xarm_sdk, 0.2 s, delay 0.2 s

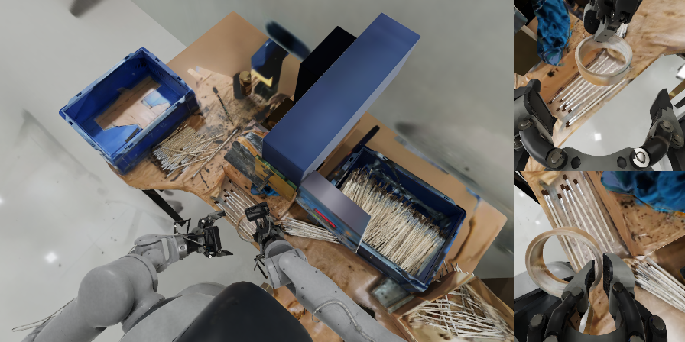R 352 165 100, 28 60 -75, 91 -42 0, 9. L 257 221 118, 83 -40 -39, -54 -76 -36, 119. Camera 180 28 1205, 25 23 -94, 69 -72 0
right.set_servo_cartesian([351.6, 165.1, 100.2, -179.9, -41.5, 64.8])
right.set_gripper_position(65)
left.set_servo_cartesian([257.1, 221.5, 117.6, -136.8, -57.9, -73.6])
left.set_gripper_position(842)

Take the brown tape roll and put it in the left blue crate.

right.set_servo_cartesian([351.5, 164.9, 100.2, -179.9, -41.6, 64.8])
right.set_gripper_position(0)
left.set_servo_cartesian([288.9, 197.8, 102.8, -135.9, -57.9, -74.8])
left.set_gripper_position(848)
